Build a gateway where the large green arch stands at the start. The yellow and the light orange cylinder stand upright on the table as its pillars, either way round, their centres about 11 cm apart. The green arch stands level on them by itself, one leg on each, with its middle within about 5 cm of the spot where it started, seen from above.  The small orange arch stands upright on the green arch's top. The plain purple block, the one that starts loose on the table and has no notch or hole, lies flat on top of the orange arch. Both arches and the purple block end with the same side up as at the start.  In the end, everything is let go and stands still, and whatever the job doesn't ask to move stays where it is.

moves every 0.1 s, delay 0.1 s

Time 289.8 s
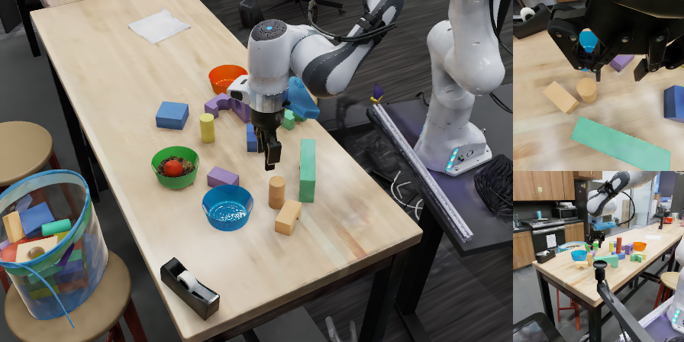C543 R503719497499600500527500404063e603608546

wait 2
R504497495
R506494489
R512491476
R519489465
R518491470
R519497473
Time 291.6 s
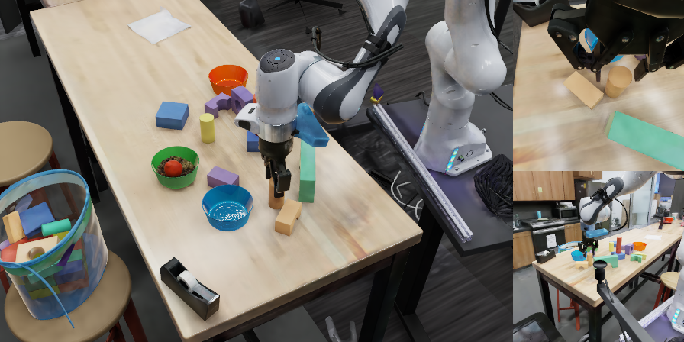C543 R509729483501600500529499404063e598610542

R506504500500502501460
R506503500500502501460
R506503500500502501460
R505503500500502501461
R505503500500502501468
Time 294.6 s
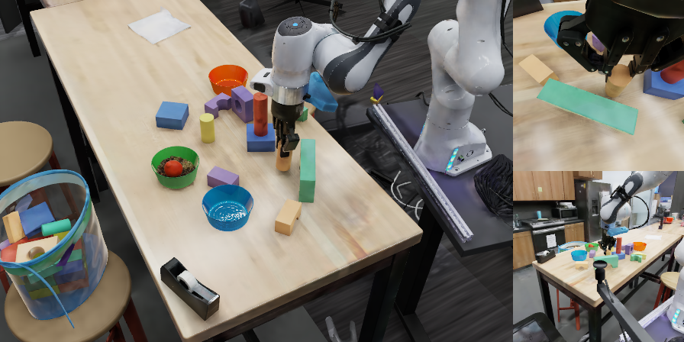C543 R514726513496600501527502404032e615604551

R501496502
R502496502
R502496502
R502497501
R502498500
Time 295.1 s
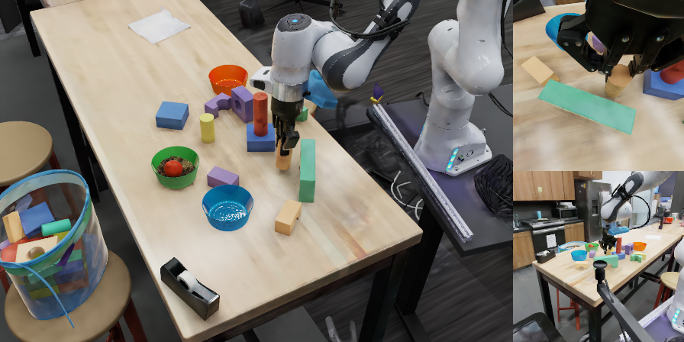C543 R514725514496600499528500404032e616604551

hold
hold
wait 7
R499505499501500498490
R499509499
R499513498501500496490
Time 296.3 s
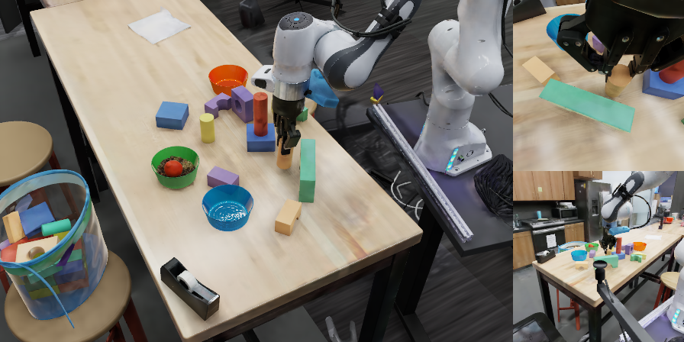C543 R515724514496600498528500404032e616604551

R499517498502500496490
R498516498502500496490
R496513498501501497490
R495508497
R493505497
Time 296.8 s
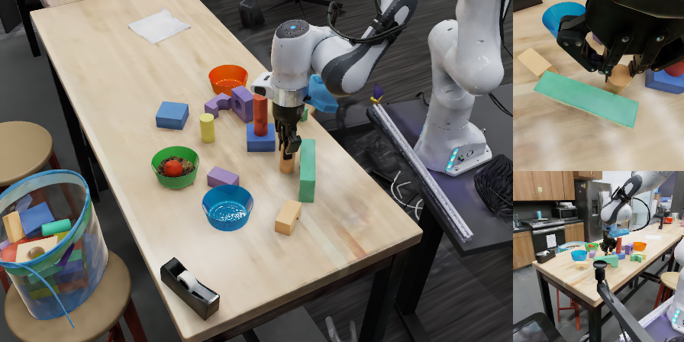C543 R516729514500600499528499404032e614604551

R493503497501500499531
R492503497501500499531
R492502497501500499531
R493502497501500499524
R492496497501500500514
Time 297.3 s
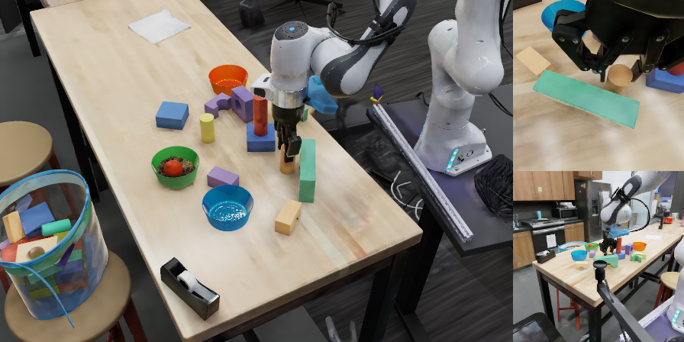C543 R516730514500600499528499404054e613604550

R492490497
R485475498
R480462499
R464455501
R451453504
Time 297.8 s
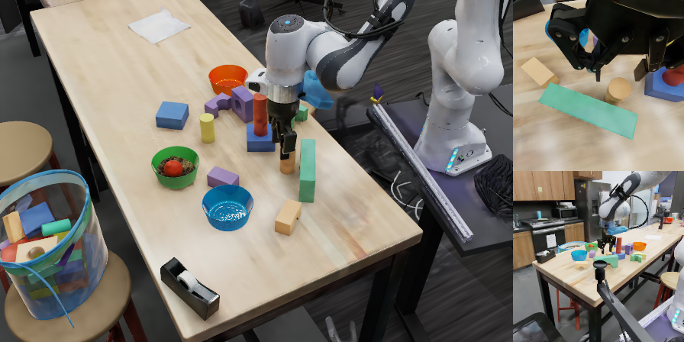C543 R512723512499600499528499404063e612605550

R446465510
R444480513
R445493515502500497500
R448502520503500497500
R450504526503499497500
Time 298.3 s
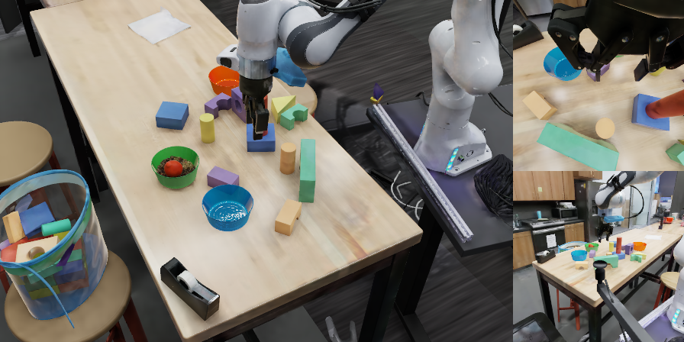C543 R495711515497600497527498404063e605606550

R452505530503499497500
R456505534503499497500
R458505537503499498500
R461506539503499498500
R464508541503499498500
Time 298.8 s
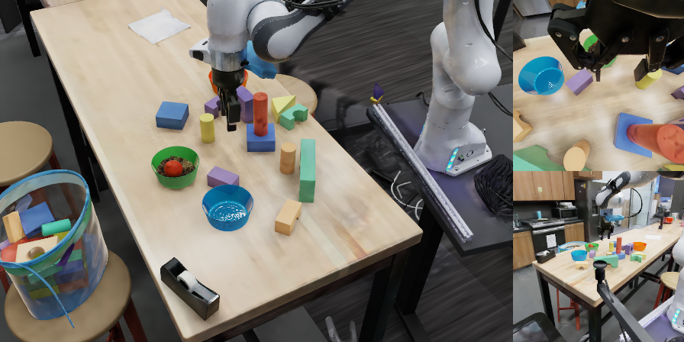C543 R478712527498600498527498404063e592612551

R467510540503499498500
R471510536503499498500
R477509528502499497500
R482509523502499497500
R485509518502499498500
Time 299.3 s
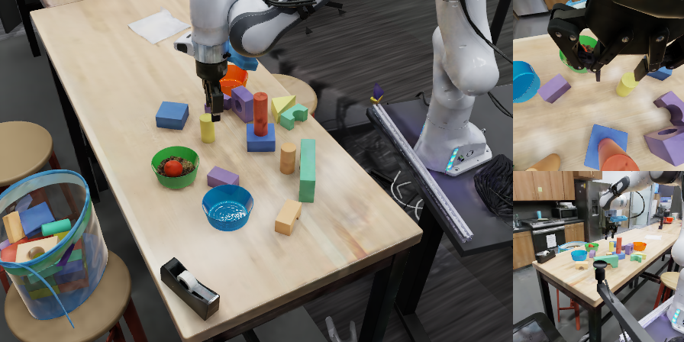C543 R470716538498600498527499404063e586615552

R487509516
R489508514
R490507513
R490506512
R491507510
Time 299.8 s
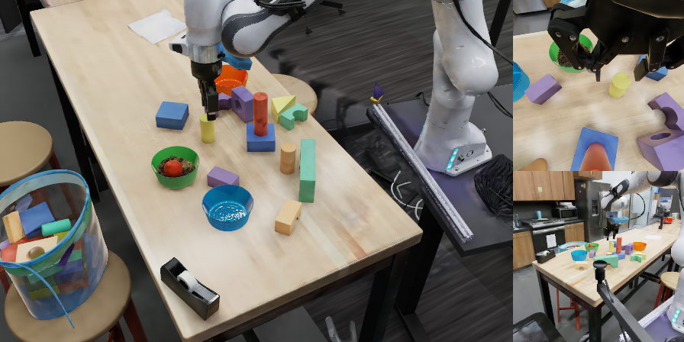C543 R467718542499600499527499404063e582618553

R492508509
R492510508
R492508507
R492506506
R492503505
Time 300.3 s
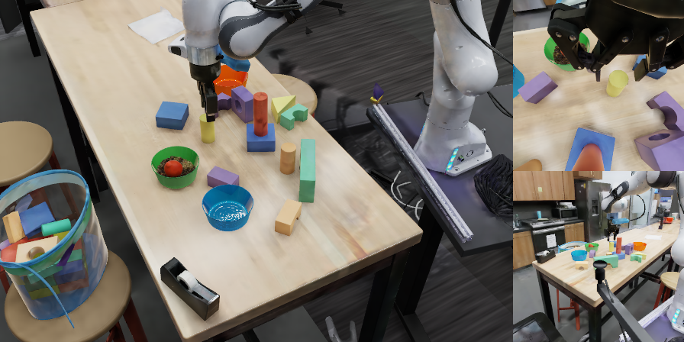C543 R466721544500600499527499404063e581619554

R493502504
R493501504
R494502504
R496502504
R498501503
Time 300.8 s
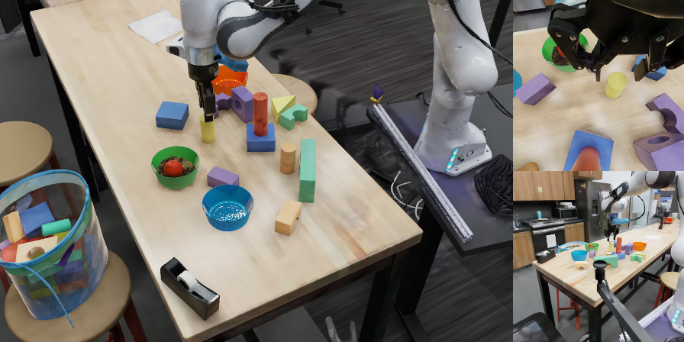C543 R465721545500600499527499404063e579619554

hold
hold
hold
hold
hold
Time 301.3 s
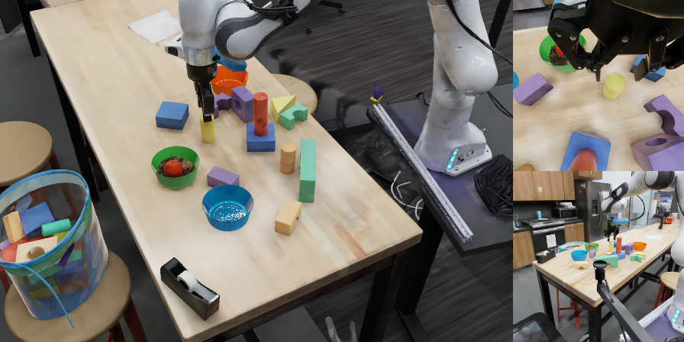C543 R464722545500600500528500404063e579620554

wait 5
R502503499
R502507499
R502515499
R502522499
R502525499
R500524499
R499519499
R499514499
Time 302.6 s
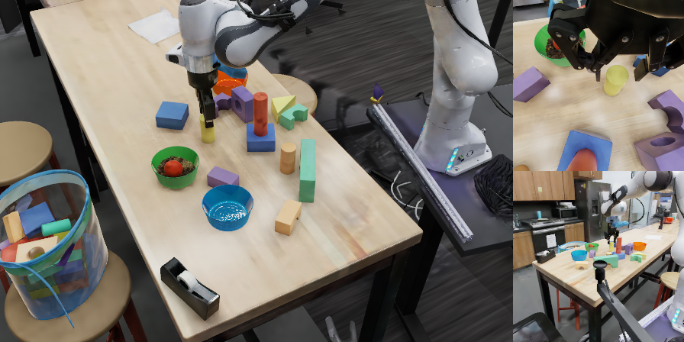C543 R465728546502600500528500404063e577621554

R499509499500501502460
R499506499500501502460
R499505499500501502460
R499505499500501502460
R499506499500501502461
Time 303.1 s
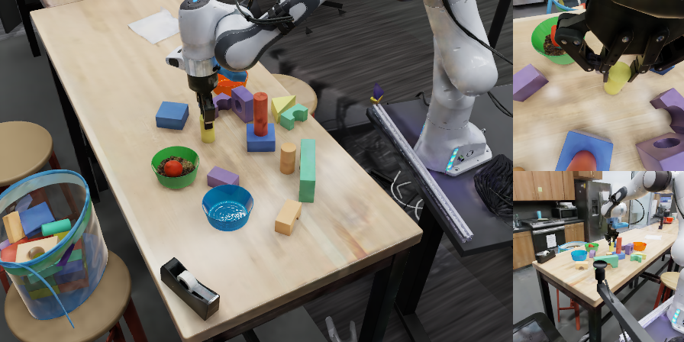C543 R465729546502600500528499404036e576622554

R499506499500501502468
R500499498500501502468
R502492498500501501468
R509474493
R516458488
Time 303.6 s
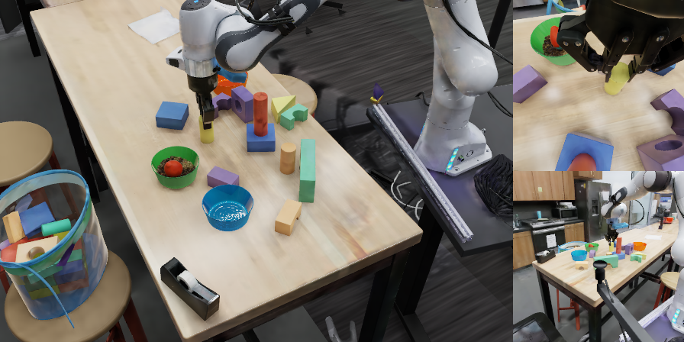C543 R464729545500600500527500404032e577621553

R530444480
R544437474
R557439471
R565444471
R566456475
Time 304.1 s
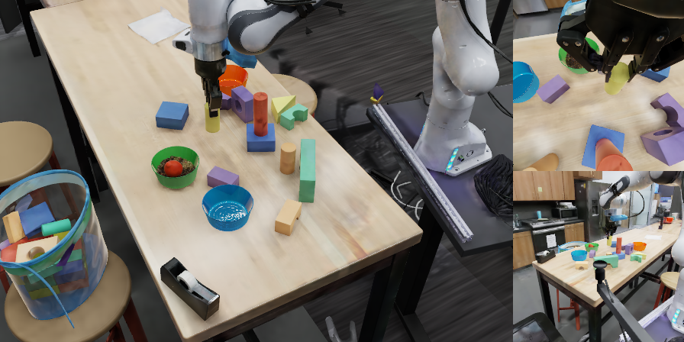C543 R471712537498600499527500404032e587614552

R563465480
R560472483
R545481490
R545483490
R546483489500499498490
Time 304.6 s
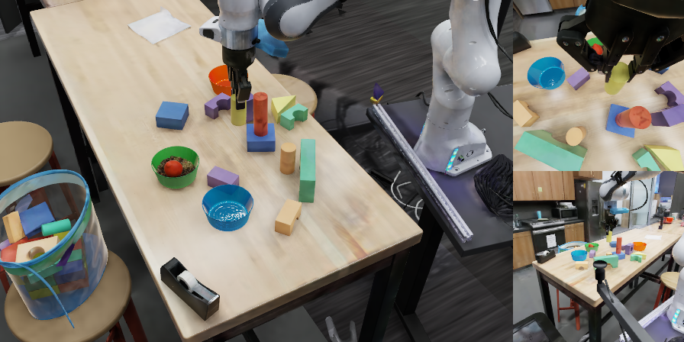C543 R488700529498600500527500404032e604607552

R551481486
R543484489
R546483488
R549484487500499498490
R554484485
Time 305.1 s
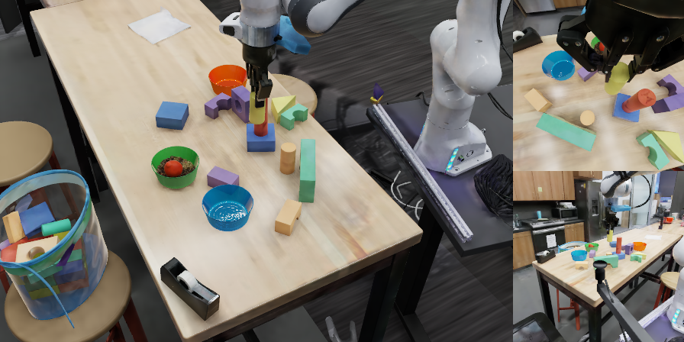C543 R500696525498600501529501404032e615604553

R545487488
R547488488499499499490
R550489488498498499490
R556489486498498498490
R547491489498499498490
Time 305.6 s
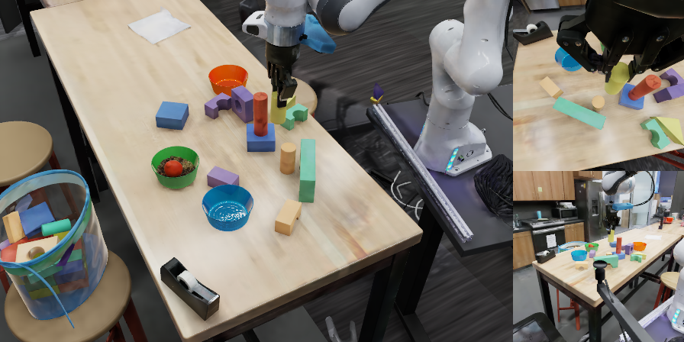C543 R513693520498600502532502405032e627603554

R549492489498499499490
R551495489497498499490
R557497487497498499490
R547497490497498499490
R548501491498498499490
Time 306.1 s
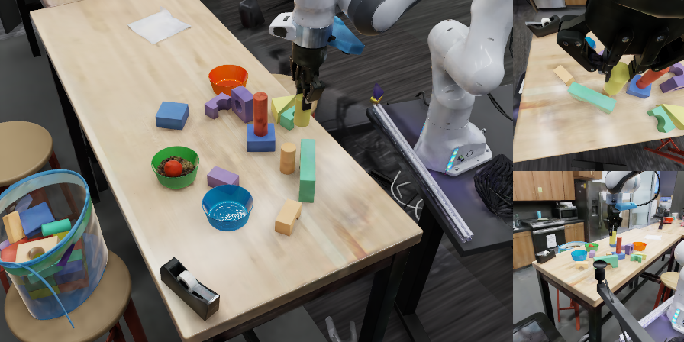C543 R527692516497600501535502406032e640603557

R549506491498498499490
R554510489498498499490
R543507491498498499490
R535516492497498500490
R529526493497498501490
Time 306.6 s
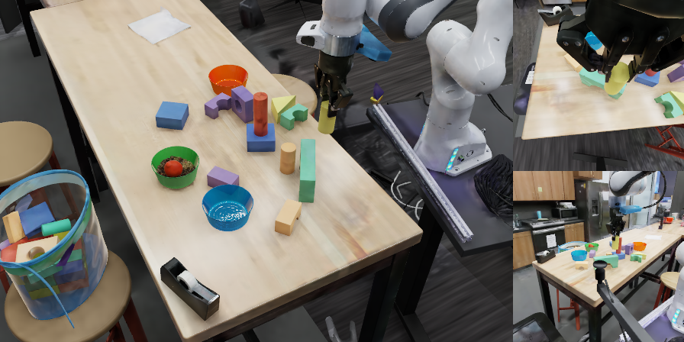C543 R541695514498600501539502408032e651605560

R526536492496498501490
R517543493497497501490
R508543493497497501490
R501540494497497501490
R498531493497498500490
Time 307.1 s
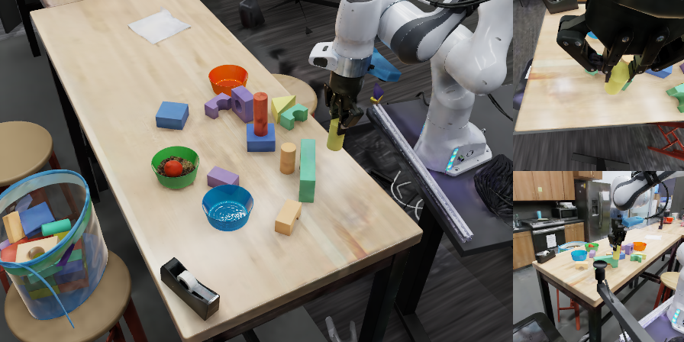C543 R547709513496600501541502409032e653606561

R497527493497498499490
R497522493497498499490
R497519493497498499490
R498517494498498499490
R498514494498498499490
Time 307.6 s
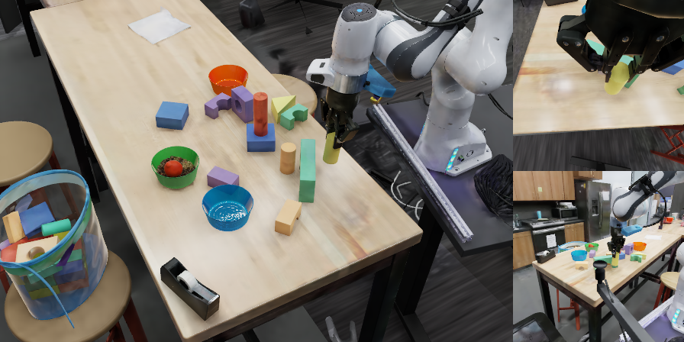C543 R545718512495600500542502409032e648605559

R498512494
R499511495
R500510496
R500510496
R500508497
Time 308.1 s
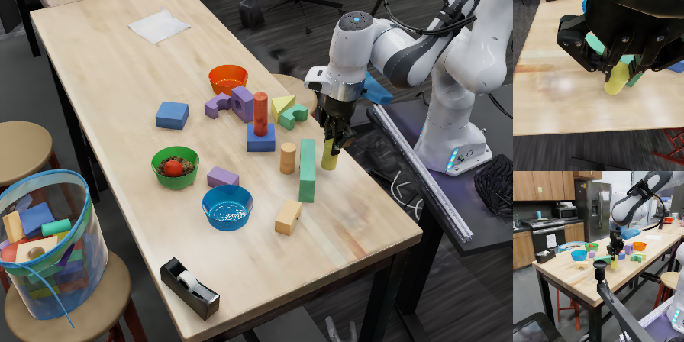C543 R545723512495600499543501410032e644604558

R500505497
R500502497
R500501497
R501500497
R501500497
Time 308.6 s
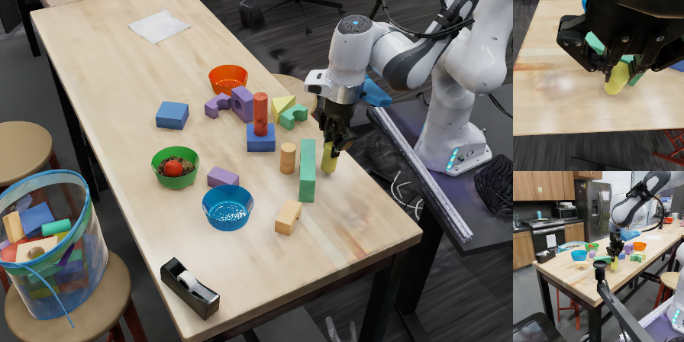C543 R544724511495600499543501410032e643604557

hold
hold
hold
hold
hold
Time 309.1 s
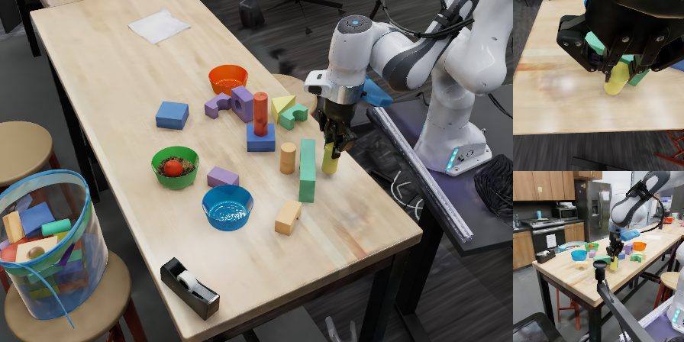C543 R545725511496600498544500410032e643604557

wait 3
R500503501
R500507502501500498490
R501512504502500497490
R501515505502500496490
R500513504502500496490
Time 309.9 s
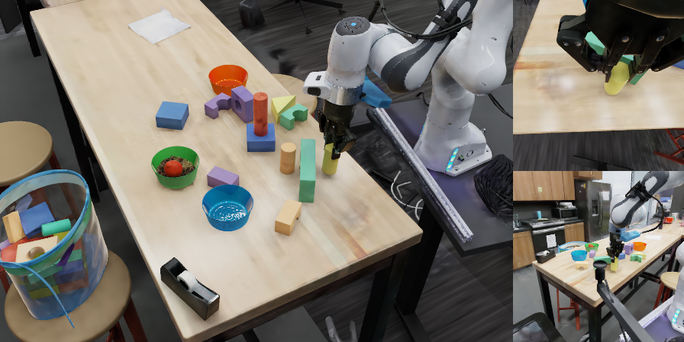C543 R545726511497600498543500410032e641603556

R499510503502500497490
R498506501
R497503500
R497501500501499500531
R497501500501499500531
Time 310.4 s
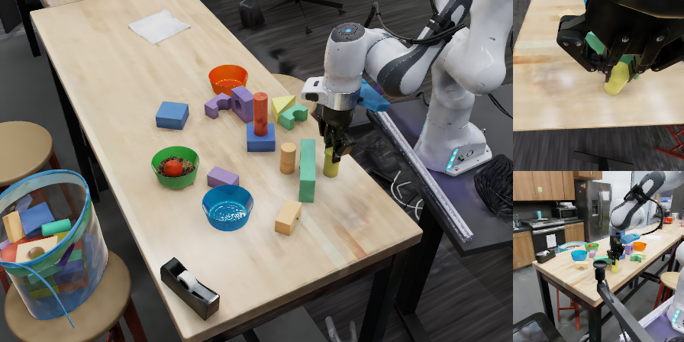C543 R546730512500600499543499410032e638603555

R497501500501499500531
R497501500501500500523
R499494500501498500513
R500487501501497500500
R503475501501491500500
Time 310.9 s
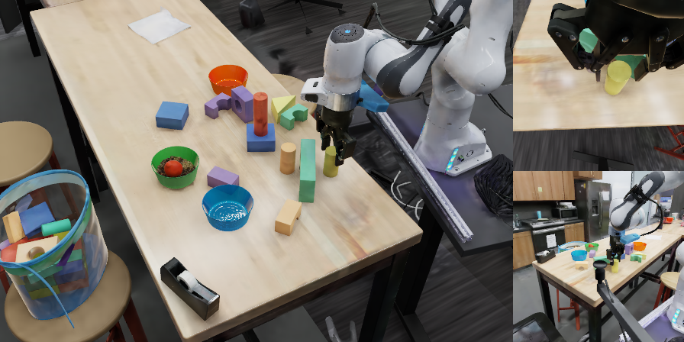C543 R545730512500600499544499410063e638603555

R507464503501486500500
R507455502501480500500
R506451502501477500500
R500456499501475500500
R495462497501474499500
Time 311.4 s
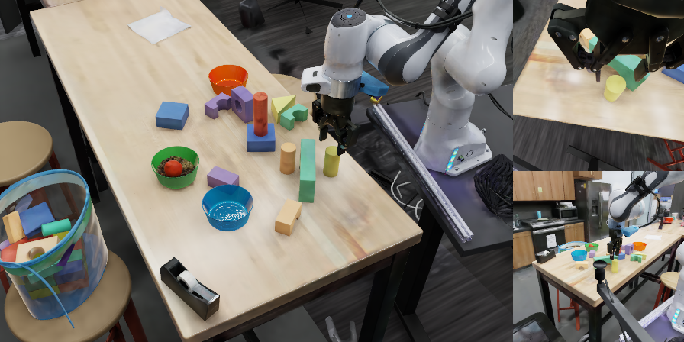C543 R544719511499600499561500421063e643604557

R490474495501474499500
R486482494501474498500
R484492493502474497500
R483498492502474497500
R483504492502474497500
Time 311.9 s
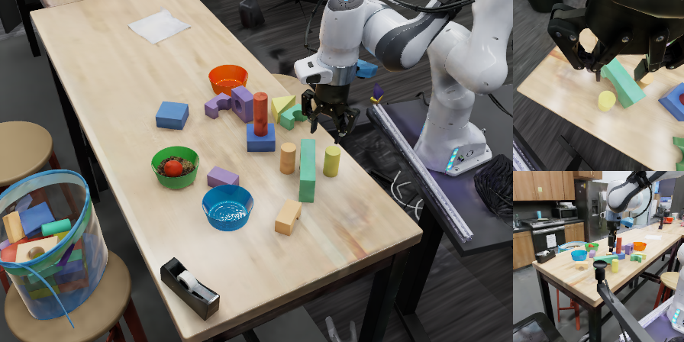C543 R539711508497600499584502445063e642603559

R484507492502474497500
R484511492501474498500
R484512491501476498500
R486511493501481499500
R488511494501486500500
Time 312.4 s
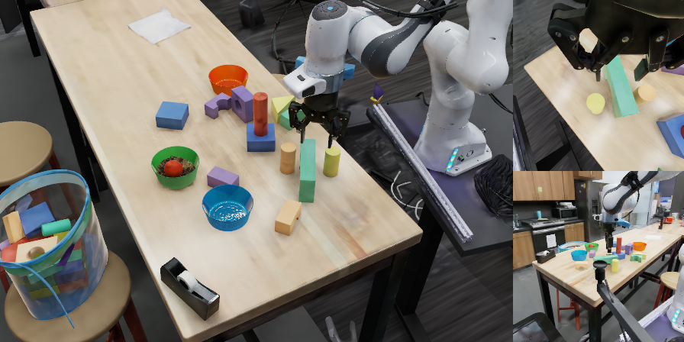C543 R533714506500600499597500474063e632603557

R490510495500489500500
R493508496500491500500
R494507497500492500500
R495505497500493500500
R495505497500494501500
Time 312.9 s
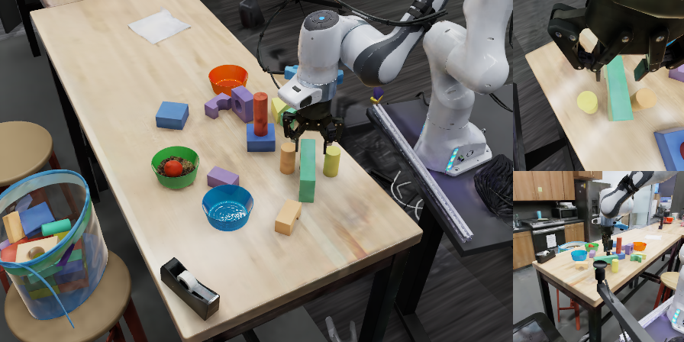C543 R531719505501600500599499487063e627603555

R496506497501495501500
R497505498501496501500
R498503498501497500500
R498500499
R498498499
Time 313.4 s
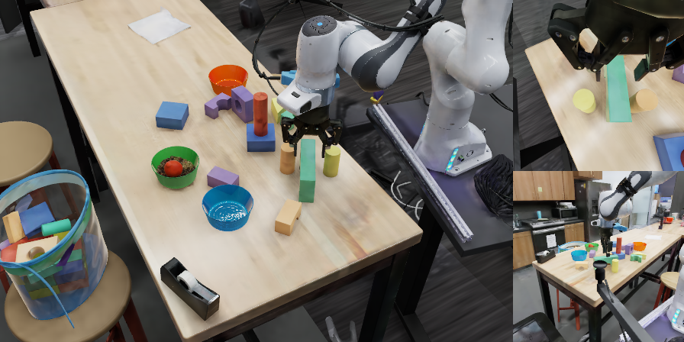C543 R530721504501600500600499491063e625603554

R498497499
R499497499
R499498499
hold
hold
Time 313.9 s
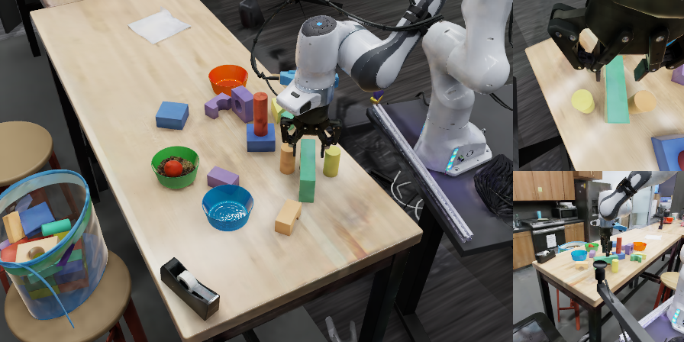C543 R529721504500600500600500493063e624603554

hold
hold
R501504501
R501508501
R501515500
R500522500
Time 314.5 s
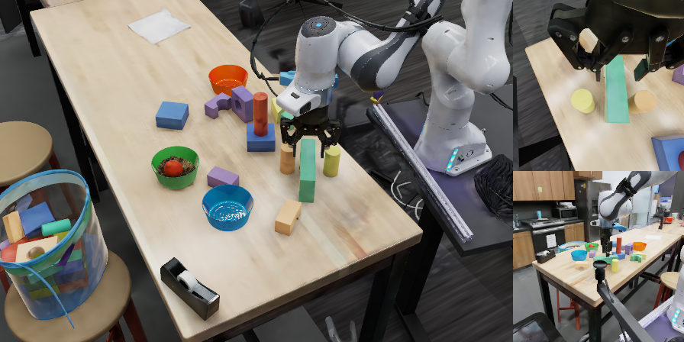C543 R530722504501600501600499493063e623603554

R499523500
R500523500
R501518501
R502513501
R503508502499501502460
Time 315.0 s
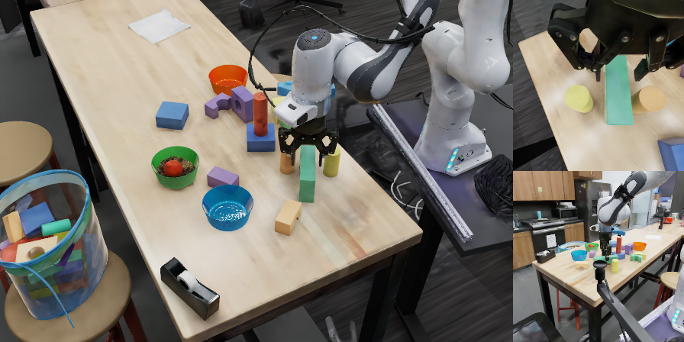C543 R529728504502600501600498493063e619603552

R503505502499501502460
R503503502499501502460
R503503502499501502460
R503503502499501502461
R504503502499501502469
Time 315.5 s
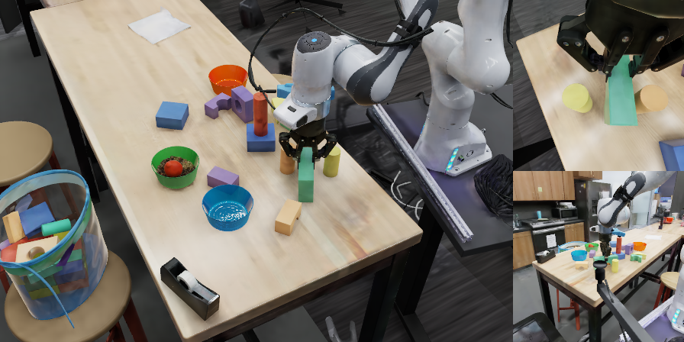C543 R528729504501600501600499493031e618603551

R504496501499501501469
R503488500500501501469
R502471498500504500490
R501455497500507500490
R501447496500514500490
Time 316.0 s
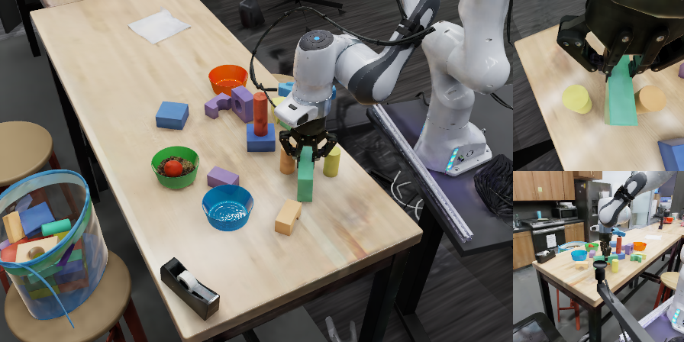C543 R528728503500600500600500491031e620603552

R500446496500520499490
R501452497500524499490
R501459497501526498490
R501464499501527497490
R500467500501527497490
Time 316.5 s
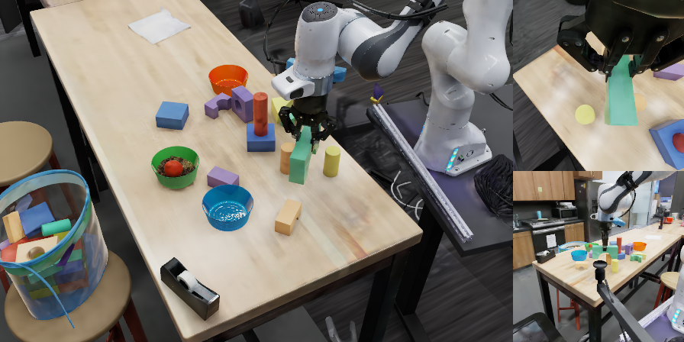C543 R527712503498600499594502465031e627603556

R499469502500528497490
R499470504500528498490
R501472505500528498490
R502473506500527497490
R504476507500527497490
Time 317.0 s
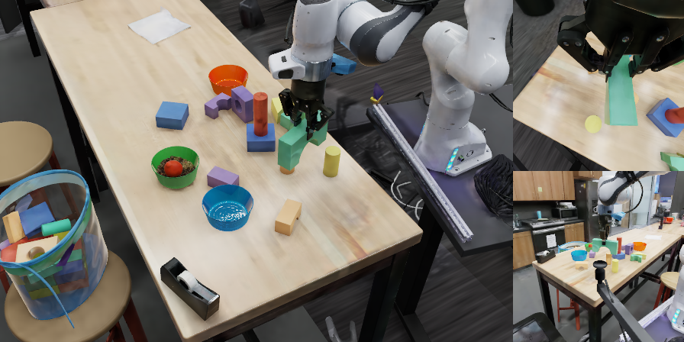C543 R525703504497600500576502435031e629602556

R505478509499528498490
R508482510499528498490
R511485511499528498490
R514489511498528498490
R517494511498528498490
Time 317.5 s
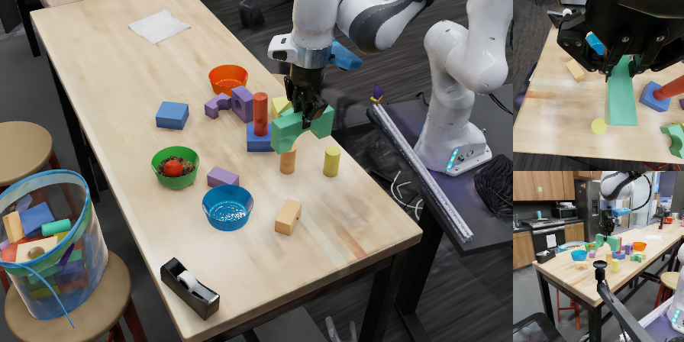C543 R524698508496600500549502413031e633603557

R519500511498528498490
R520504511498528499490
R518508508498526499490
R515510505497524500490
R511509502497520500490
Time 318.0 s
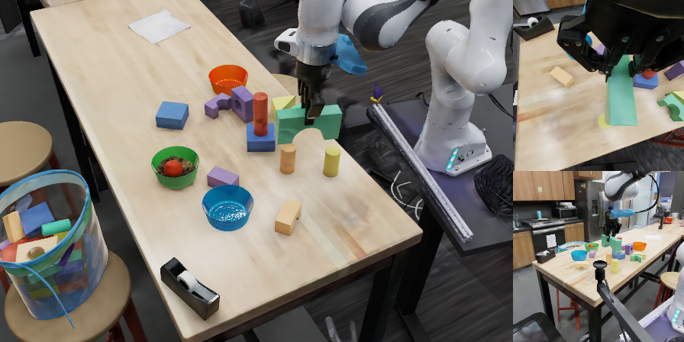C543 R529701513497600500514501401031e637603557

R508509500497516500490
R506507499498513501490
R505507498498512501490
R505505498498510501490
R505505498498509500490
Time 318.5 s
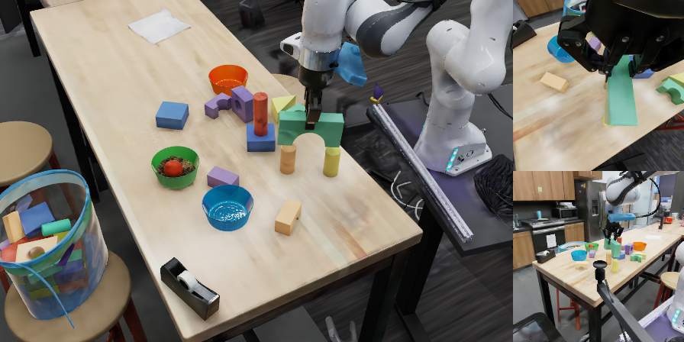C543 R530704513496600500499500400031e638603557

R504504498498508500490
R504502498498506500490
R503500498498504500490
R503498498498502500490
R503498498
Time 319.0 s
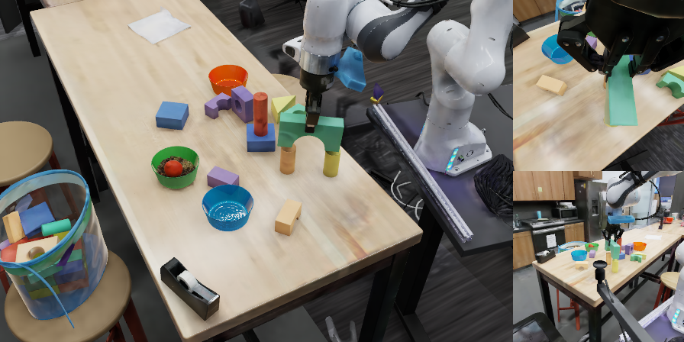C543 R530706513496600500492499400031e639603556

R503497497
R504497497
R503497498
R503498500
R502499501
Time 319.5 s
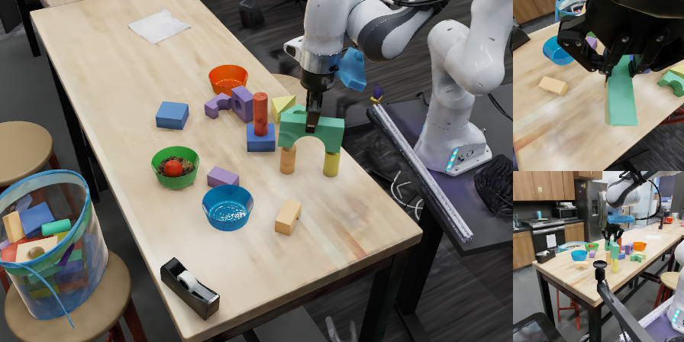C543 R530706513495600498490498400031e639603556

hold
hold
hold
hold
hold
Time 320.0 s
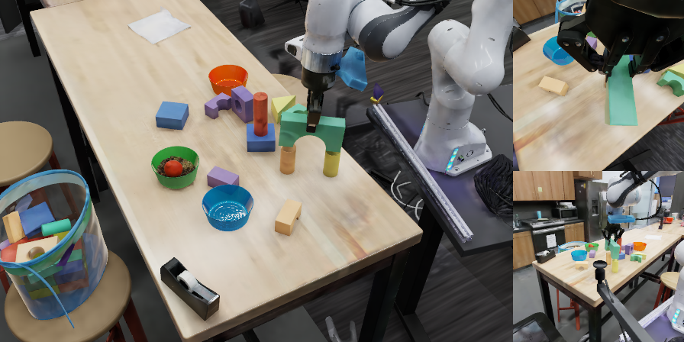C543 R531706513495600498491497400031e640603556

hold
R500504500501500498490
R500508501501500497490
R500512501502500496490
R500516502502500495490
R499515501502500495490
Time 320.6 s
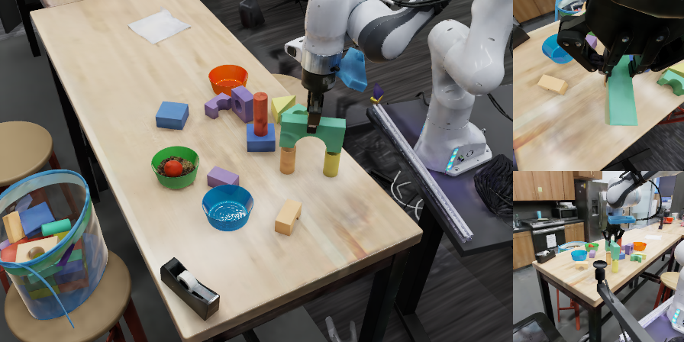C543 R531707513496600498491498400031e640603556

R498513501502500495490
R498509500502500497490
R497506500
R496504499501500498532
R496503499501500499532
